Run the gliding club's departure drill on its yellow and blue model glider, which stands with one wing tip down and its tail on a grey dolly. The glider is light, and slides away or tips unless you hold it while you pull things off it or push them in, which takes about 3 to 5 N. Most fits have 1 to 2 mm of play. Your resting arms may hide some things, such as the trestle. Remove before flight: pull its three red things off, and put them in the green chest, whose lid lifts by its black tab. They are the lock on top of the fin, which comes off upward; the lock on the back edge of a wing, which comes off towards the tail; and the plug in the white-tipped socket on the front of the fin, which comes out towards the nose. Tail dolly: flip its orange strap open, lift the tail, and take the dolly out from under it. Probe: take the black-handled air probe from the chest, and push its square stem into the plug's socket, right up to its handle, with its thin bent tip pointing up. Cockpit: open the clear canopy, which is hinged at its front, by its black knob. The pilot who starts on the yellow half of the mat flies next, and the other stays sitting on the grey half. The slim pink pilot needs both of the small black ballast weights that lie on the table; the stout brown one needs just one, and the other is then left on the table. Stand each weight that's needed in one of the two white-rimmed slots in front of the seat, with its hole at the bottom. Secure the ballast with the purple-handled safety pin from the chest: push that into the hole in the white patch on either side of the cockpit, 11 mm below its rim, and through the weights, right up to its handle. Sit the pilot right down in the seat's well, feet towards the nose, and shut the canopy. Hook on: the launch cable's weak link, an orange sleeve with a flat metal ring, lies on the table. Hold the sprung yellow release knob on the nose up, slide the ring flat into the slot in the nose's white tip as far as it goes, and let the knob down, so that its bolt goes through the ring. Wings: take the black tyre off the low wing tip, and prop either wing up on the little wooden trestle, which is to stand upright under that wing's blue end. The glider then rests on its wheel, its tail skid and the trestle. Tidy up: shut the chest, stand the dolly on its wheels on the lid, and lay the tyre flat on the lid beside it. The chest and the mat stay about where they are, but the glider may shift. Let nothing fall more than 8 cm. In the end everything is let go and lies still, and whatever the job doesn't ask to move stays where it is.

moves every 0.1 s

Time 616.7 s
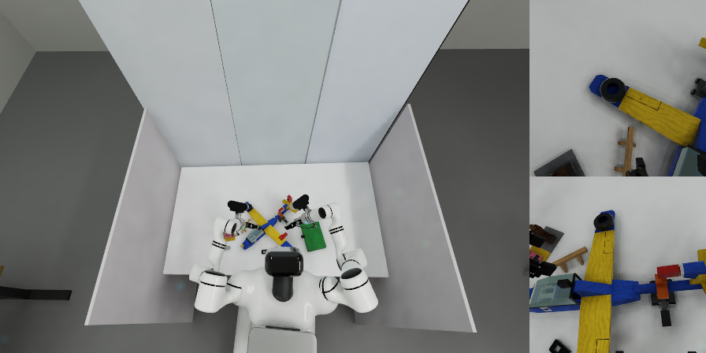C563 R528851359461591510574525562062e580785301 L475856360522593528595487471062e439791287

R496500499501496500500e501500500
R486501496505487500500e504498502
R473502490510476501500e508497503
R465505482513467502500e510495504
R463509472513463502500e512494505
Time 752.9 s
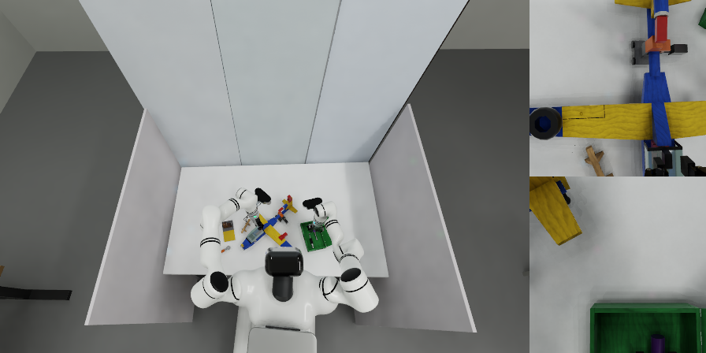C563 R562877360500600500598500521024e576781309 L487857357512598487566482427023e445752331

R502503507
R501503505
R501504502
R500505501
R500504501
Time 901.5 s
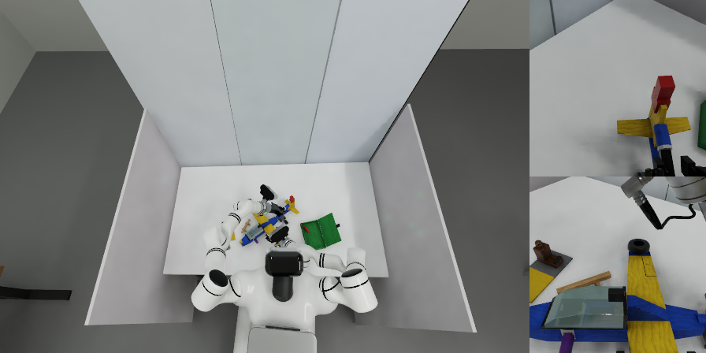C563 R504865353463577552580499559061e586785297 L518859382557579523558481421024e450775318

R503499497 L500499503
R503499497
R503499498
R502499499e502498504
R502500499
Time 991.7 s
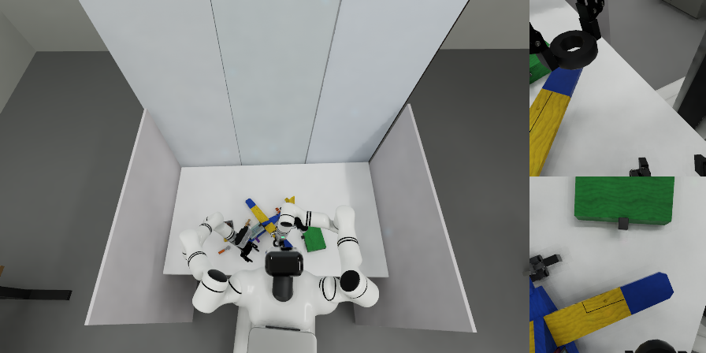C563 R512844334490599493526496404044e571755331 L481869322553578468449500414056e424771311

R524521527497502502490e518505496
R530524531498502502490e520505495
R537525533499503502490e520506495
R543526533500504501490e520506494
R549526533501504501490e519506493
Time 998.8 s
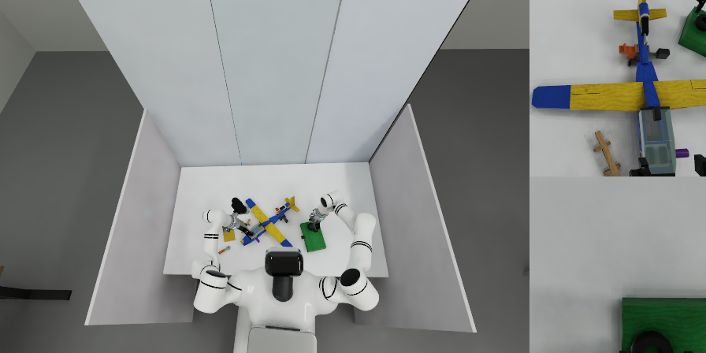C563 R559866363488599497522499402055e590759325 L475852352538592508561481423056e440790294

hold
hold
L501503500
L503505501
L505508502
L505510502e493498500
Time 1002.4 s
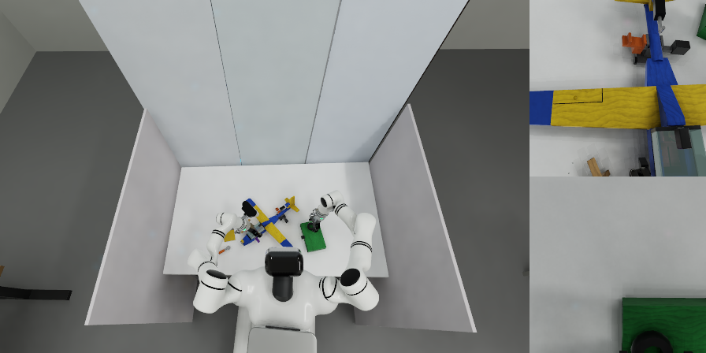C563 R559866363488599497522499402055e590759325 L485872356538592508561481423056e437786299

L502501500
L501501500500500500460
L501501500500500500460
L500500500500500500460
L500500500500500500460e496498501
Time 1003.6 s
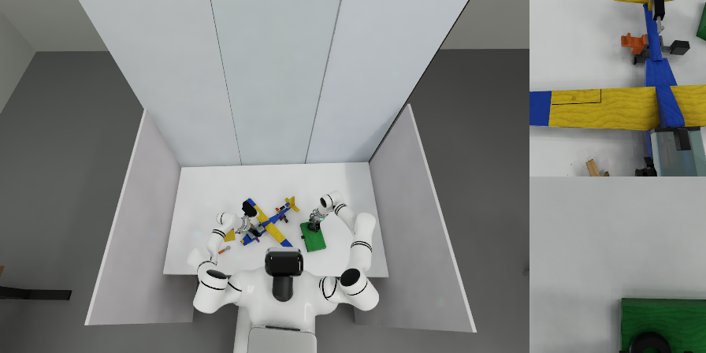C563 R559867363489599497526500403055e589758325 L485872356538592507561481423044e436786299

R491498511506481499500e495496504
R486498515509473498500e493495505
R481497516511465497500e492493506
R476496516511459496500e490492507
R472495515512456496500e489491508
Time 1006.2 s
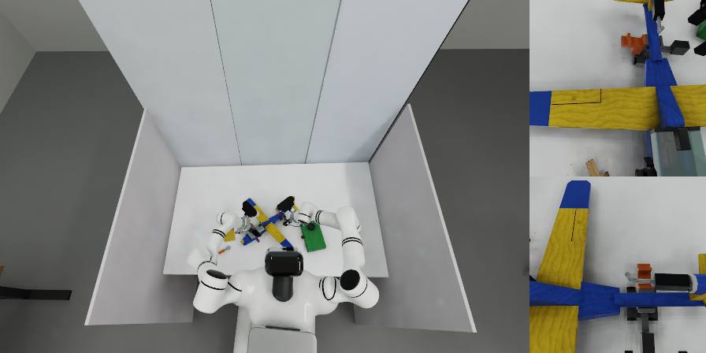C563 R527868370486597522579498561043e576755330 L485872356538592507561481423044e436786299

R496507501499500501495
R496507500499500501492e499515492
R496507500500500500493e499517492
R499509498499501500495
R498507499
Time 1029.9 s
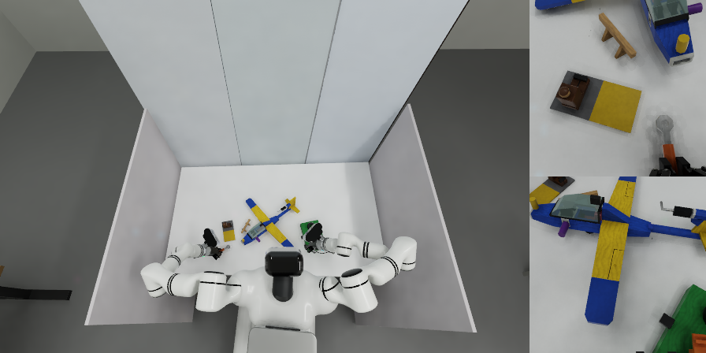C563 R548852334471593523568503573023e619754301 L435876330533592519552499414011e400762277

R480505506501498503500e491510508
R460509512502496506500e482517515
R441512515502493509500e472524520
R427512514502491511500e464527523
R417512509502489512500e456527524
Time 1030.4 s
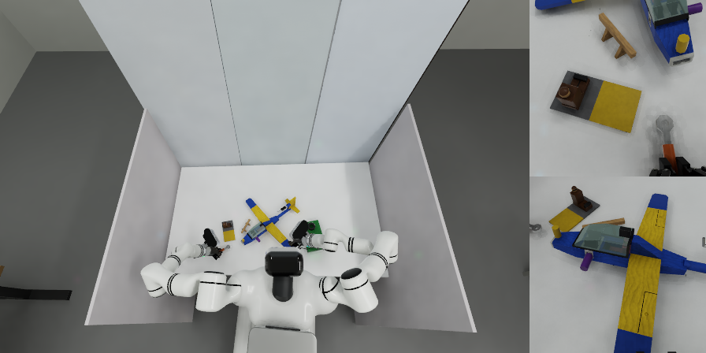C563 R524858340458588522560508580023e608763308 L435876330533592519552499414011e400762277

R412510503503488512500e451525523
R413507496503488511500e448522519
R419504490503487509500e449518515
R430502486503489507500e454513510
R447501486502491506500e464509506
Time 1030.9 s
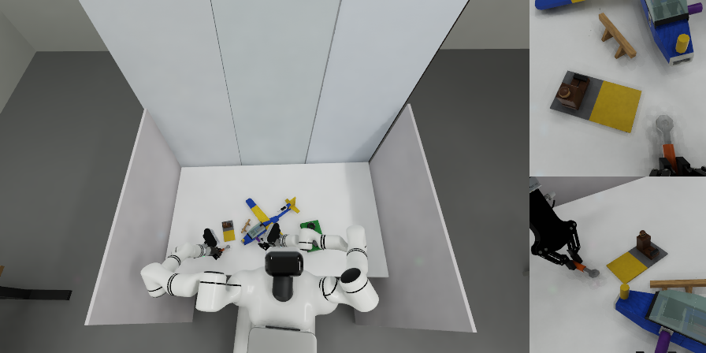C563 R487861338441579516541512591023e585772316 L435876330533592519552499414011e400762277

R467500490502494504500e478505503
R486500496e490502501
R496500499
hold
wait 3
R496500501
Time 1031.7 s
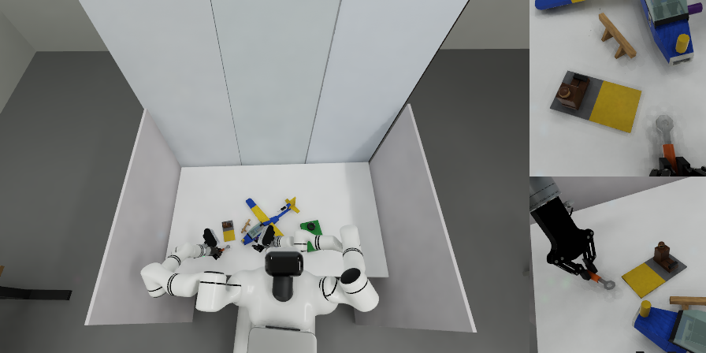C563 R481862337439577516538511592023e580773317 L435876330533592519552499414011e400762277

R494500501
R490500502
R489501503
R488500503
R487500503
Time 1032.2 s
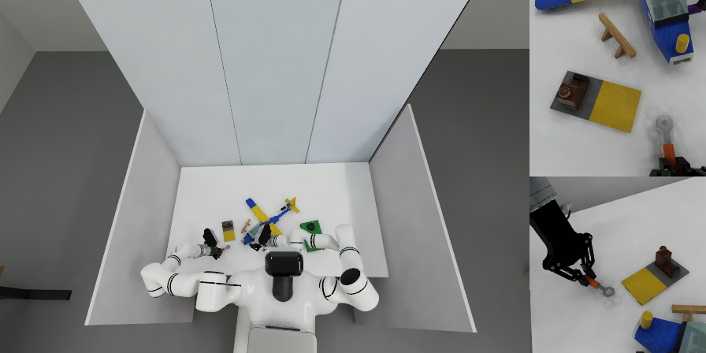C563 R477862338439578516538511592023e576773318 L435876330533592519552499414011e400762277

R487501503
R488501503
R492500501
R493500501
R492501502
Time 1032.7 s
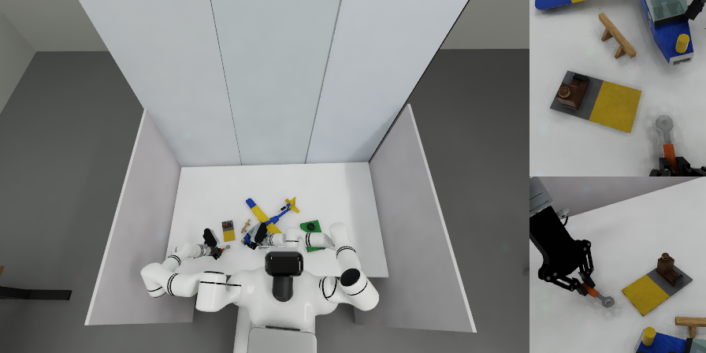C563 R472863340439577516538511592023e571772319 L435876330533592519552499414011e400762277

R492500501
R492500500e494503498
R493500501499499500500
R494501501
R495500502e496502498
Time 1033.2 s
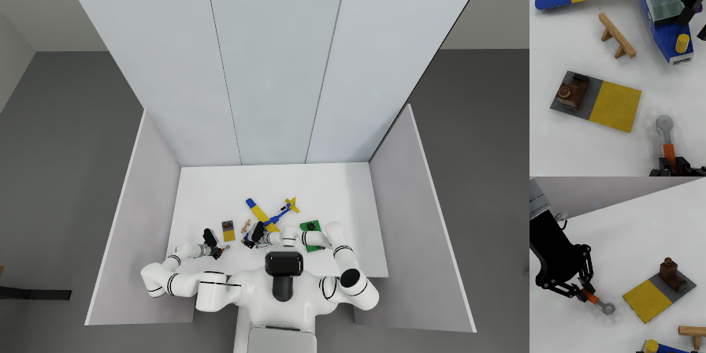C563 R469863341439578515536511592023e567772320 L435876330533592519552499414011e400762277

R496500500e499505496
R497502499
R498502500
R496501500
R495501500
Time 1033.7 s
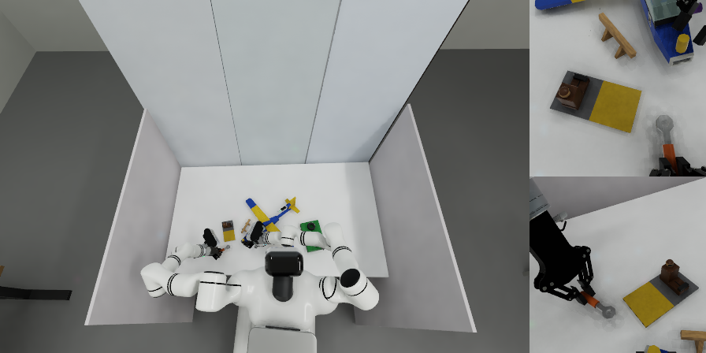C563 R468864342439578515537512592023e565773319 L435876330533592519552499414011e400762277

R496501500
R496501500
R497500500
R497501500
R498502500
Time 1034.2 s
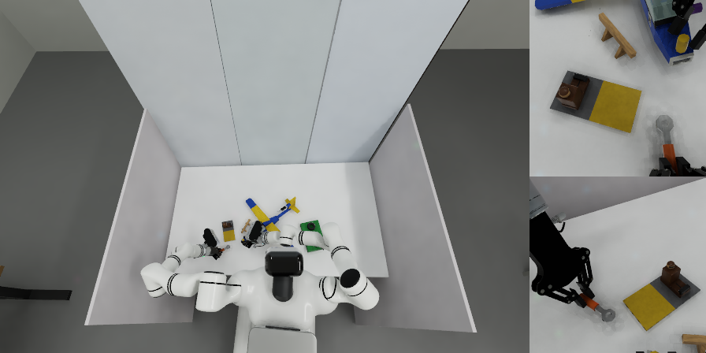C563 R467865342439578515537512592023e563772319 L435876330533592519552499414011e400762277

R497502499
R497502499
R497502499
R498502500
R498501500
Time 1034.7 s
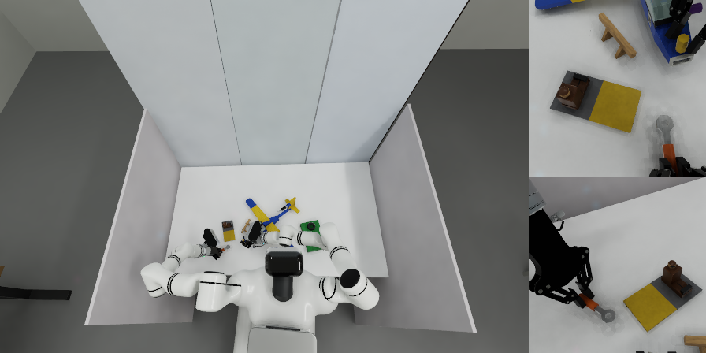C563 R466866342439578515537512592023e562772319 L435876330533592519552499414011e400762277

R498500499499500501476e501504497
R499500499500500501476e501504496
R501501499499502500487
R501501499500500500489
R500501500500500500489
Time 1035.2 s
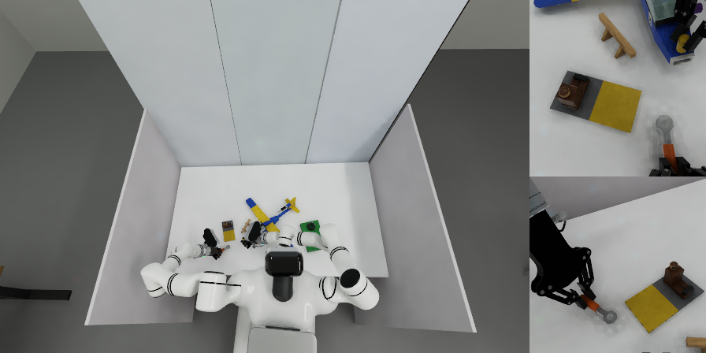C563 R465866342438577514537512592012e562773318 L435876330533592519552499414011e400762277

R500500500499501500489
hold
hold
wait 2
L505499500500500499490e501502499
L516497498498500497490e503505499
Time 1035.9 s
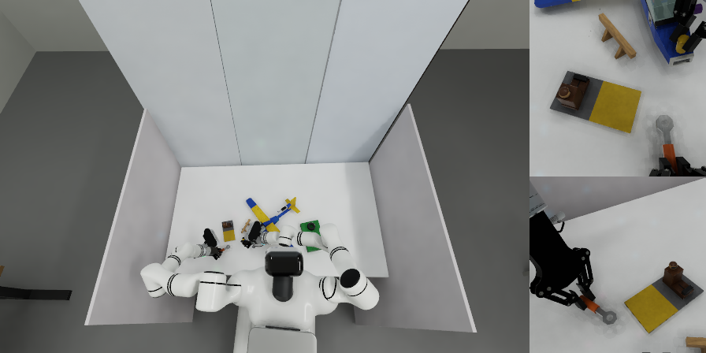C563 R465866342438577514537513592012e562773318 L436876330533592519552498415011e401763277

L530494496495500495490e505510499
L537492495493500494490e508514499
L534491496493499496490e509515499
L525492498493497499490e510515498
L517492501494496502490e511515498
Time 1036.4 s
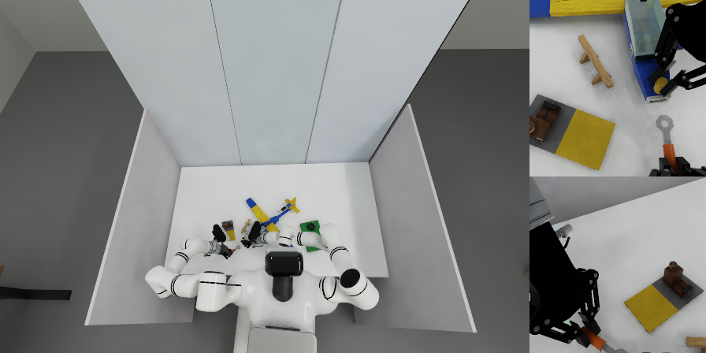C563 R465866342438577514537513592012e562773318 L451872328538592509556485419011e404769277

L508493503495495504490e510513498
L502495504497495504490e508510498
L500497503499497502490e505506498
Le502503499
hold
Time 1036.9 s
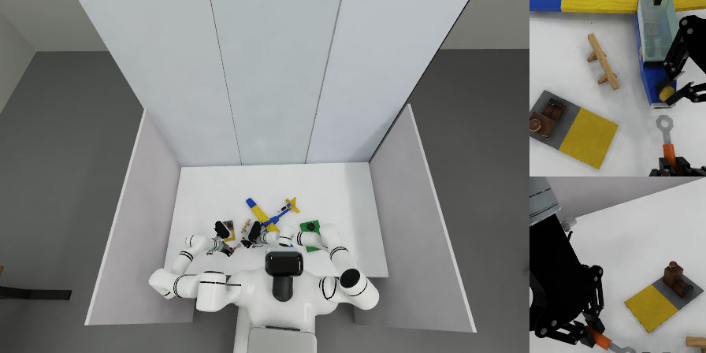C563 R465866342438577514537513592012e562773318 L451870329533594507562484423011e407773276

hold
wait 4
R500498501
R500496501
R500494501
R499493502
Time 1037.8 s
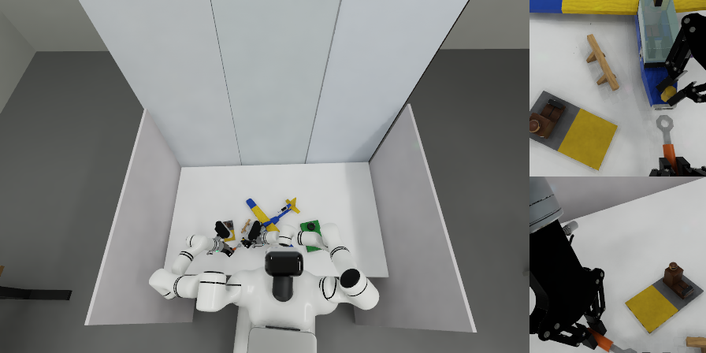C563 R465864342438578514537513592012e562773319 L452870329533594507561484423011e407773276

R499495502
R499496502
R499497502
R499498502
R499499502
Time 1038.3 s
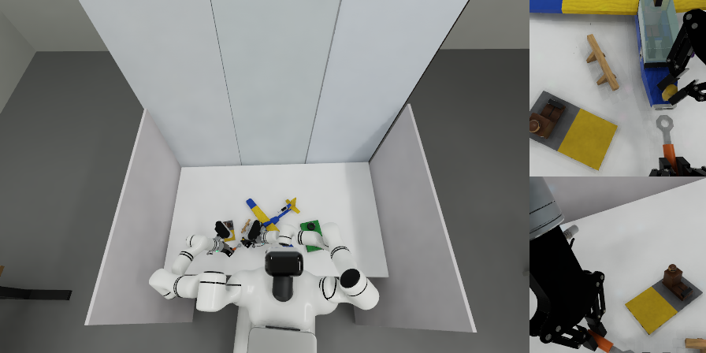C563 R465863342439578514538513592012e563772319 L452870329533594507561484423011e407773276

R499499502
R499498501
R499499501
hold
hold
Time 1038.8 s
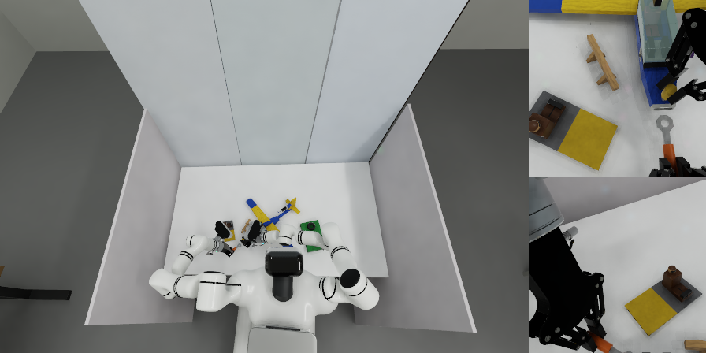C563 R465863342438577514537513592012e563772319 L452870329533594507561484423011e407773276

hold
hold
L501500501500500501506
L502500501
L503500501
L503500501
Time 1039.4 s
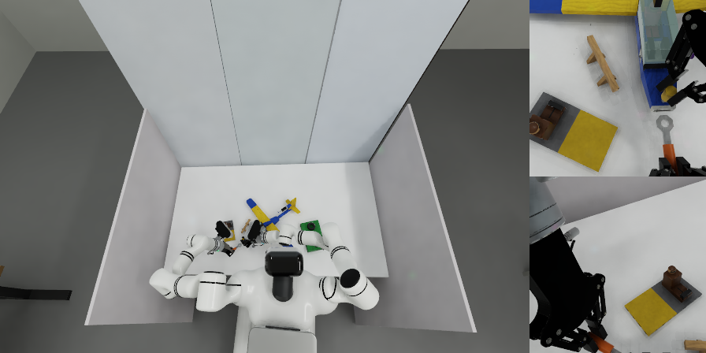C563 R465863342438577514537513592012e563772319 L452870330533594507562485423012e408773276

L502500501
hold
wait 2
L500500501
L501500501499501501500
L501500501
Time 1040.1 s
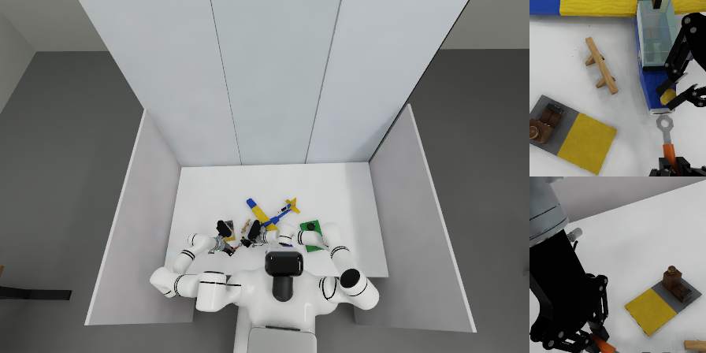C563 R465863342438577514537513592012e563772319 L453870330532594507561485422012e408773277

L502500502
L501501502
L502500502
L501500501
L502501501
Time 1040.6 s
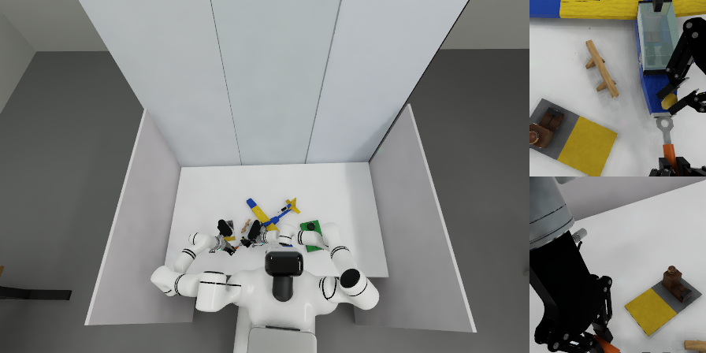C563 R465863342438577514537513592012e563772319 L454870331532594507561485422012e408773278

L502501502
L502500502
hold
L501500501
hold
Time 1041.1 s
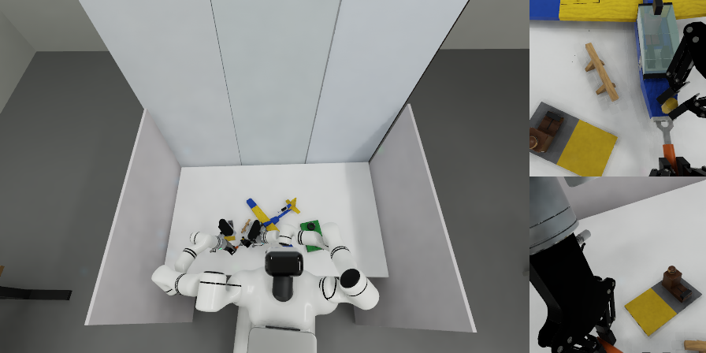C563 R465863342438577514537513592012e563772319 L455870332532595506561485422012e409774279

hold
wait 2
L501500501
L502501502
L502501502
L502500502
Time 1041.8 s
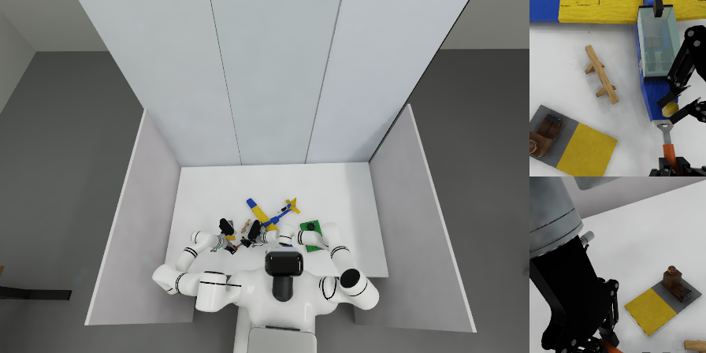C563 R465863342438577514537513592012e563772319 L456870332532595506561485422012e409774280

L502500502
L502500502
L502500502
L502500502
L503501502
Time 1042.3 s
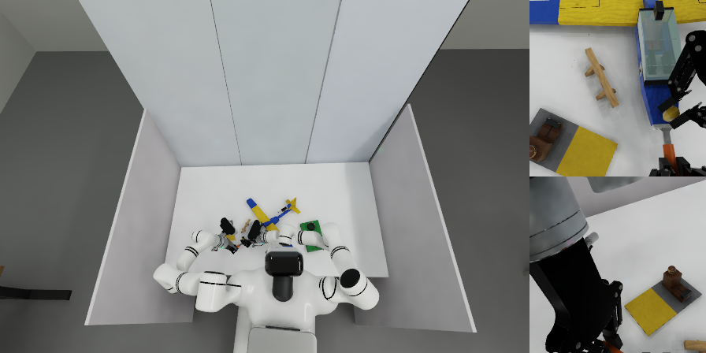C563 R465863342438577514537513592012e563772319 L457870333532595506561485422012e410774281

L503501502
L502500502
L502500501
L502500501
hold
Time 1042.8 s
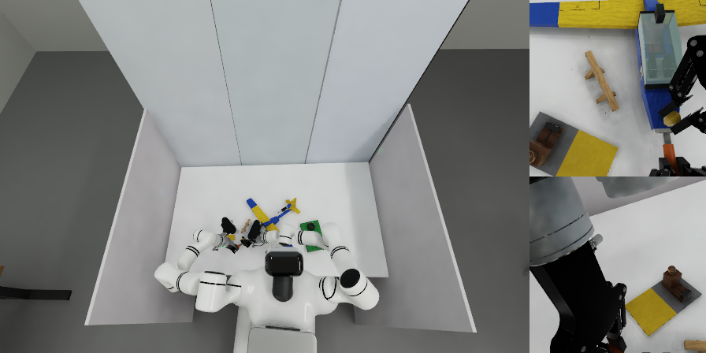C563 R465863342438577514537513592012e563772319 L458870334532595506561485422012e410775282

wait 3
R500501500
R500502500
hold
R500502500
R500503500
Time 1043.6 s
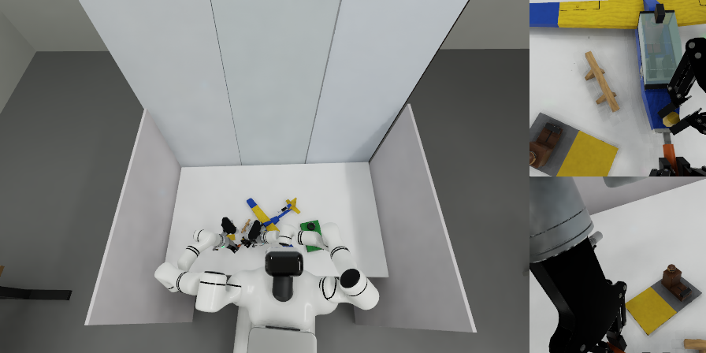C563 R465864342438577514537513592012e562772319 L458870334532595506561485422012e410775282

R500503500
R500502500
hold
R500501500
R500501500500500500518
